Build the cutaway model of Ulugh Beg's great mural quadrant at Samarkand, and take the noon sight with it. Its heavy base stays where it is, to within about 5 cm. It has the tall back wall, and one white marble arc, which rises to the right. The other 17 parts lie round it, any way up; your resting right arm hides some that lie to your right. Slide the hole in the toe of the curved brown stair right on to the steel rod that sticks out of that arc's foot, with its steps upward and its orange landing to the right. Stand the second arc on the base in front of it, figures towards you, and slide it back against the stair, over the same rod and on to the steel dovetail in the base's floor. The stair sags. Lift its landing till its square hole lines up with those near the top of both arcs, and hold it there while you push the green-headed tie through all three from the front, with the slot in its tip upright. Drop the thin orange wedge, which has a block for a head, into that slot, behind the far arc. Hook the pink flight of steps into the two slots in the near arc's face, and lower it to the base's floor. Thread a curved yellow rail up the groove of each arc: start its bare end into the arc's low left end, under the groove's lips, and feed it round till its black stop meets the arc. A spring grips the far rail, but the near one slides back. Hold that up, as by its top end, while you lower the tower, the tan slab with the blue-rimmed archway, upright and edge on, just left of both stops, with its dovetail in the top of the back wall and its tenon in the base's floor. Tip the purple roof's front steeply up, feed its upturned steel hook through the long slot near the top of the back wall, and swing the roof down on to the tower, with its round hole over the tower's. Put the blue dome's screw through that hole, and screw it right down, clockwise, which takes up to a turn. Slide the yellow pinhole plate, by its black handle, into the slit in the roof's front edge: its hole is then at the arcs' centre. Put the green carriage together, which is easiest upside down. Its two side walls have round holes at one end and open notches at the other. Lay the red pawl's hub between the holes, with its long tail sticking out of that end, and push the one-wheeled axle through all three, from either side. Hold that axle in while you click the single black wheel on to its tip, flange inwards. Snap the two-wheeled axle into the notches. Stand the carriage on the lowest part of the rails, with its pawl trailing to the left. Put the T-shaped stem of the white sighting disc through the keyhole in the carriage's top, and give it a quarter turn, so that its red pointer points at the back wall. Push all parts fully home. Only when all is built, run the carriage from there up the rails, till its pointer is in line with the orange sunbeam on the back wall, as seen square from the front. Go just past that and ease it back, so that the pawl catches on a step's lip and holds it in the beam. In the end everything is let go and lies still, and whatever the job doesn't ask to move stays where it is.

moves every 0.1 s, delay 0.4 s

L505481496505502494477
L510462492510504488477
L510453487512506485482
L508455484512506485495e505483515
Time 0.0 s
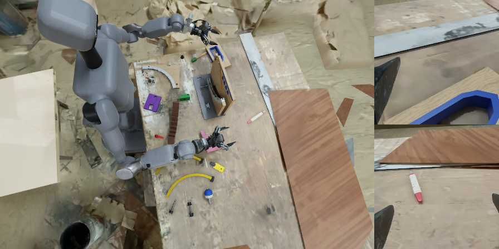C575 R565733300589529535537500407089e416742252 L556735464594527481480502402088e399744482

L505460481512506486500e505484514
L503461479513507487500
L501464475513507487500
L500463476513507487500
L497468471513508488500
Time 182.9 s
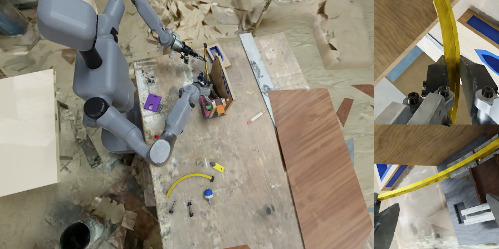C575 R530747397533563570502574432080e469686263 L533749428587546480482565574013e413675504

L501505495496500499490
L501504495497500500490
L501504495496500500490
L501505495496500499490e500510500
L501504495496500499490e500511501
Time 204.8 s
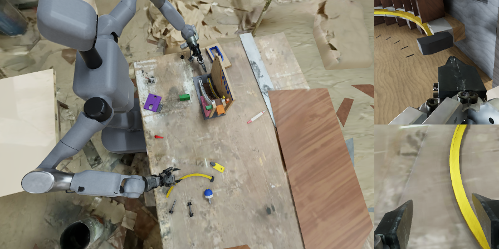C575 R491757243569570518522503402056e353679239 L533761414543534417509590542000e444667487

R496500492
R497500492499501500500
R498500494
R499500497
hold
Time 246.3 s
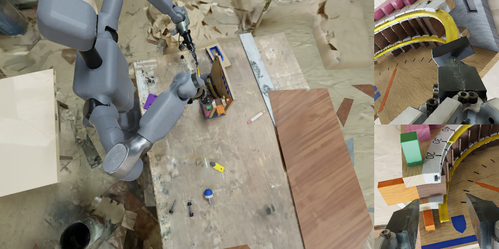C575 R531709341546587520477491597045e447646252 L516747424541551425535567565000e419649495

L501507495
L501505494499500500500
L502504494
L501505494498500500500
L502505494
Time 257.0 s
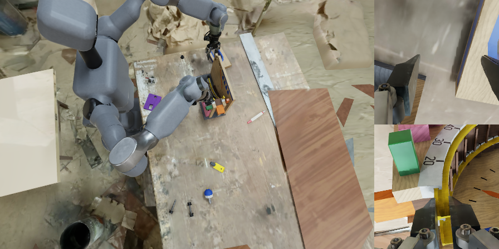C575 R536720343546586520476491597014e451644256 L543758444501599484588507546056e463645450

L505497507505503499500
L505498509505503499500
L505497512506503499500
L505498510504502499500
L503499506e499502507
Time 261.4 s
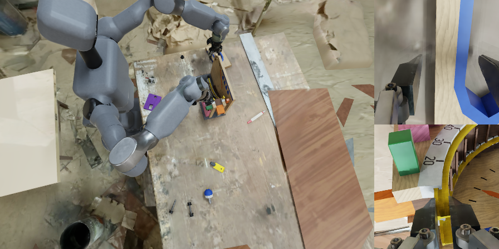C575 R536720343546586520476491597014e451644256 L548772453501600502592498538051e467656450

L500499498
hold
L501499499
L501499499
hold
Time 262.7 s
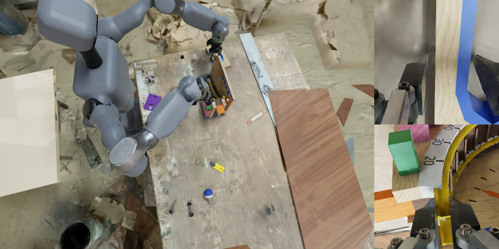C575 R536720343546586520476491597014e451644256 L548773452501600502592498538025e467658452

hold
hold
hold
hold
L500489500
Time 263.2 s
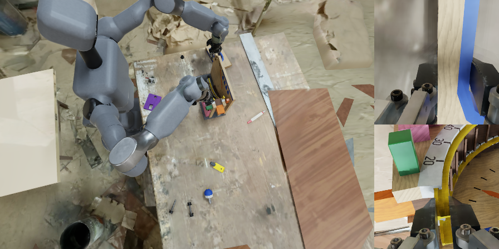C575 R536720343546586520476491597014e451644256 L548773452502600502592498538025e467657452

L499478501
L496463506494503498490
L492456511488506497490
L484458512484505496490
L481462505482505496490
L477467498480505496490
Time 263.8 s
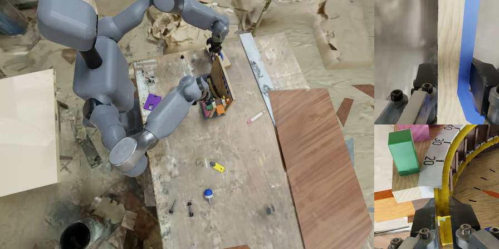C575 R536720343546586520476491597014e451644256 L546767451501600498593499536025e464654455

L478471495480504496490
L478474491480503496490
L479476488480502495490
L480477487480502494490
L480477486480501494490
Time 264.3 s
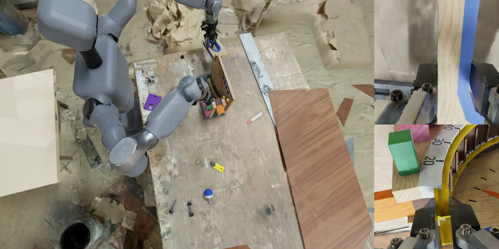C575 R536720343546586520476491597014e451644256 L536751454505594467596504527025e450648472

L482477485480501494490
L482476484480500494490
L483477484481500493490
L483477484481500492490
L486478482481499492490
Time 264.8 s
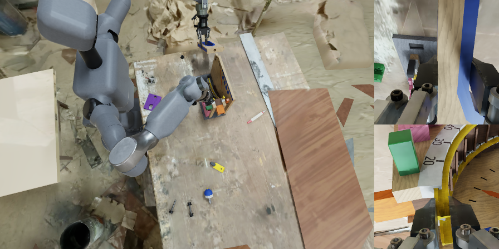C575 R536720343546586520476491597014e451644256 L525742449512577437597504524025e434651488

L487479481481499492490
L487483476481499492490
L488487473480499492490
L491492466480500493490
L493496462481501493490
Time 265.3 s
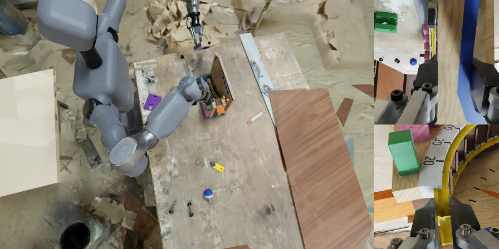C575 R536720343546586520476491597014e451644256 L518732441521551416597500524025e422659498

L495498474489501496490
L498501475490500497490
L502500470487500496490e509522500
L497505465487501497490e511527499
L502504472491500498490
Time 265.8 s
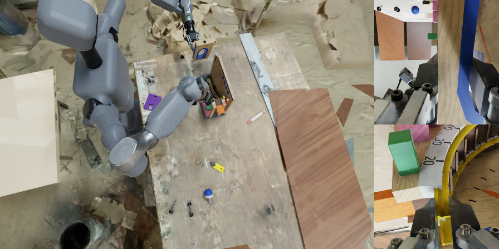C575 R536720343546586520476491597014e451644256 L513730427525522406597498525025e419669501

L507500478495500499490
L508499483497500499490
L507498487e503514500
L506499490e499516501
L505496492498500498490
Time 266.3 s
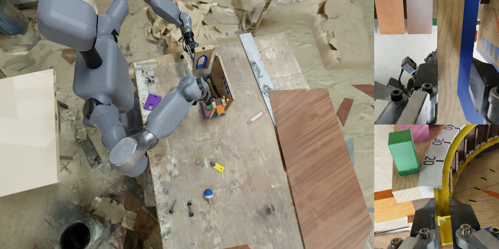C575 R536720343546586520476491597014e451644256 L514733413526506404597498526025e423676501

L504497493
L504497493498500499490
L505497494e499511501
L505497493e498514501
L504496497
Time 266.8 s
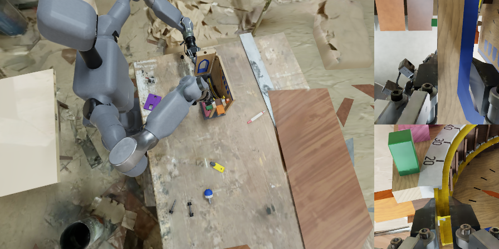C575 R536720343546586520476491597014e451644256 L516734408525505403597498525025e425681500

L503495499
L502496500
L502496500
L502496500
L502496500
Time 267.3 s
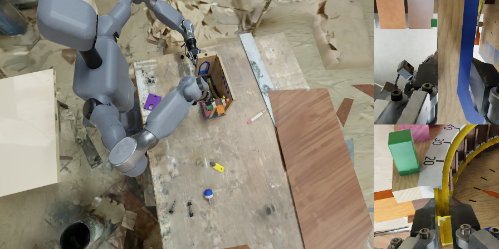C575 R536720343546586520476491597014e451644256 L517735406525504403597498525025e426684500

L501496500
L501497500
L500498500
L500498500
L500498500
L500498500
L500498500
L500498500
L500498500
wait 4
Le493513503
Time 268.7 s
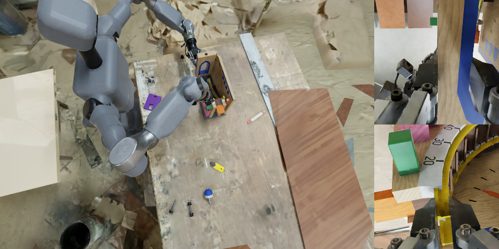C575 R536720343546586520476491597014e451644256 L518734406525503403597498525025e425686500

Le486527504
Le484534504
Le484535502
Le485535500
Le490525499
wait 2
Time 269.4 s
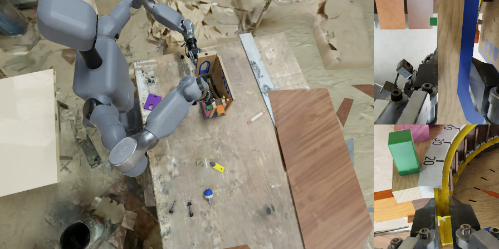C575 R536720343546586520476491597014e451644256 L518734406525504403597497525025e421694501

L499503499
L499503499
L499502500
L499502500
L500502500
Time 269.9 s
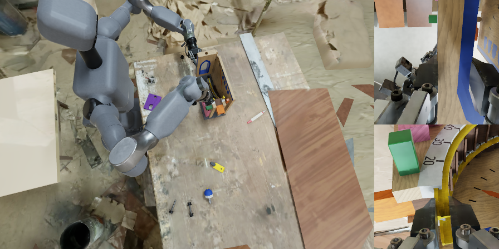C575 R536720343546586520476491597014e451644256 L518733406526503403597497526025e418702501

L500502500
L500502500
L499502500
L499502500
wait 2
L502503500
L505504499499499500490
L505504499
L505503500
L506503500
L505502500
L502501500
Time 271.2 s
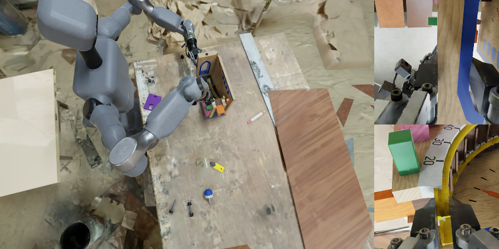C575 R536720343546586520476491597014e451644256 L519735405526502404597498526025e418703500

hold
hold
hold
L500502500
L500504500
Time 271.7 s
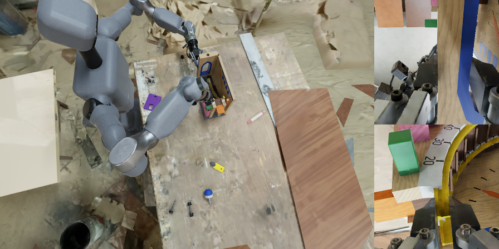C575 R536720343546586520476491597014e451644256 L521736405526502404596498526025e420704500

L500506500
L500507500
L500508499
L500508499
L499508499
L499509500499500500490
L500509499
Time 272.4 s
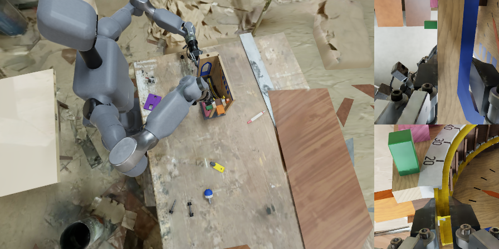C575 R536720343546586520476491597014e451644256 L521738405527502404596498526025e420704499

L500509499
L500507500
L499507500
L499508500
L500509500
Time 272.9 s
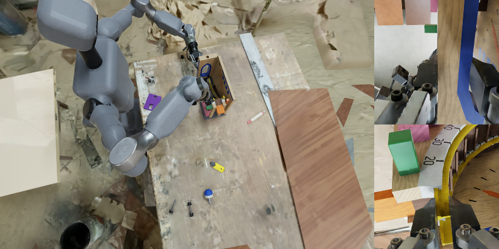C575 R536720343546586520476491597014e451644256 L521741405527501404596498527025e421706498

L500509500
L500508500e498509498
L499506500e497507499
L500502500
hold
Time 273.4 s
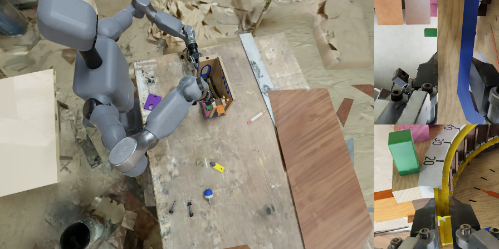C575 R536720343546586520476491597014e451644256 L521744405526500404596498526025e422707498

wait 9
R500500500500500500514 L500501500500500501514
R500500500500500500514 L500501500500500500514
R500500500500500500512 L499501500500500500512
R500501500500500500505 L499501500500500500505
hold
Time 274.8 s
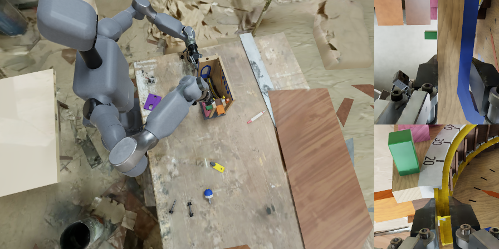C575 R536720343546586520477491597014e451644256 L521745405526501404596498526025e421709497

hold
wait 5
R495494498 L497500511500500500540
R491486496 L494499522500500500540
R489477493 L489496530503500502540
R489474493 L484491531505500504522
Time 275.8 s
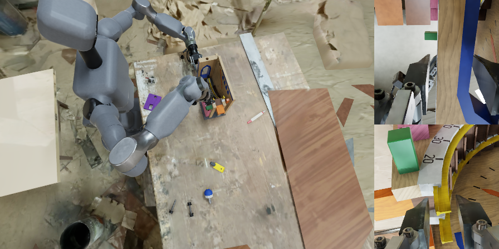C575 R537720343547586520477491597027e451644255 L521745405526501404596498526038e420708498

R491477495e486486497 L485489524505501504510
R496487497e490488501 L481485515506500507500
R499496498 L475481510508499510500
L476479508507499509500
L477476500505496510500
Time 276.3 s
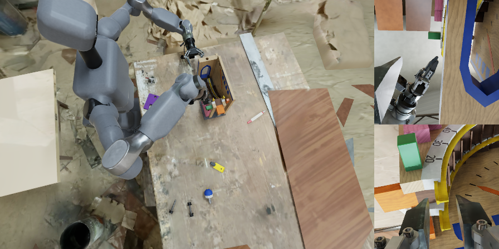C575 R532711341546586520477490597027e447642254 L515744418526507404597502526088e413703502

L476473497505493512500
L480476495503495508500
L488474485500493507500
Re498493503 L491473479499489510500
Re497492504 L490476482499493506500
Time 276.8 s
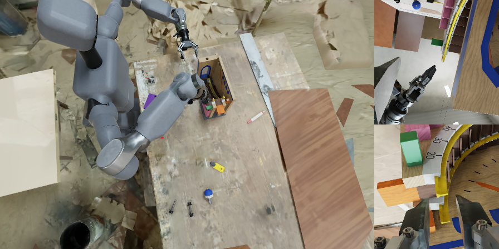C575 R531710341547586520477491597027e445639254 L503735422530524408592519535088e398692506

L494479476499494504500
L502480472499491507500
L499476467499492506500
L499480465500492506500
L500485463501492507500
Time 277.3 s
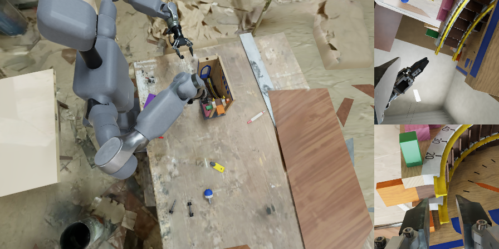C575 R531710341547586520476491597027e444638254 L500725415541528413581532549088e387686507

L499486461501494507500
Re498493504 L497491461502495507500
Re497492504 L495496460504495508500
L494498463504497507500
L490502466505498507500
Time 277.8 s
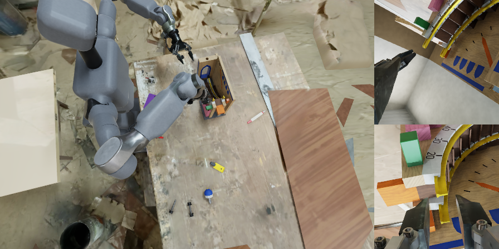C575 R531710341547586520477491597027e444637255 L502718399551535421566542562088e389686507

L489509468507497508500
L486509466507499508500
L483511469508500509500
Re498494503 L481516474509499509500
Re497493504 L480516476509500508500
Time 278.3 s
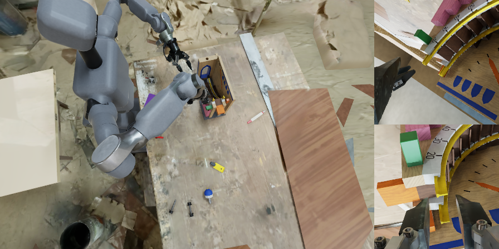C575 R531710341547586520477491597027e443635255 L499721383551550430552546572088e404689506

L477517478509500508500e538488486
L476518481509500509500e538485484
L476518484509501508500
L476518487510501508500
L472519488511501509500
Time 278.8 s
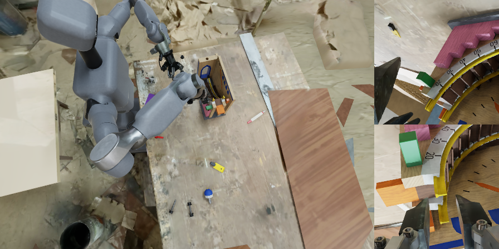C575 R531710341547586520477491597027e443634256 L490730370542568440543543580088e424689500

Re498494504 L474517489510501508500
Re497493504 L473516492510501507500
L471517495511501507500
L472515495510502507500
L471515498510502507500
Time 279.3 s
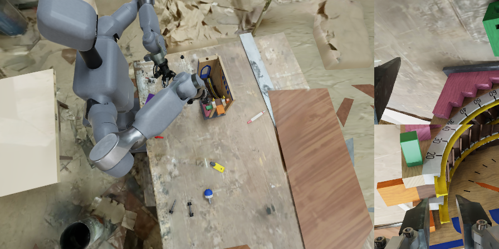C575 R531711341546586520476490597027e442634256 L476740364529584454537534586088e442683490

L471515500512501507500e524471471
L472513500511501506500e522465470
Re498494504 L475512503512501505500
Re497493504 L473512505512500506500
L475511503510500505500e514469468
